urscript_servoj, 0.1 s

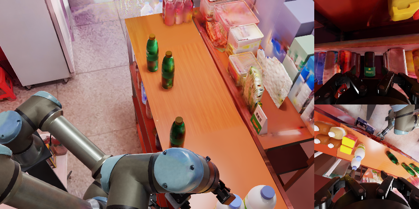R joints 45 -126 110 -96 -70 -40, 381 -365 805, 49 2 -87, 0 100 2, 88. L joints 14 18 84 -265 -53 -10, 425 -159 76, 78 -58 -23, 60 80 -1, 87. Camera 79 -512 1539, 37 47 -80, 79 -62 0
servoj([0.7880, -2.1977, 1.9267, -1.6777, -1.2147, -0.7030]) # right
rq_move(0) # right
servoj([0.2468, 0.3132, 1.4632, -4.6330, -0.9197, -0.1766]) # left
rq_move(0) # left

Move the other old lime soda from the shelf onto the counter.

servoj([0.2304, 0.3401, 1.3222, -4.4799, -0.7666, -0.2329]) # left
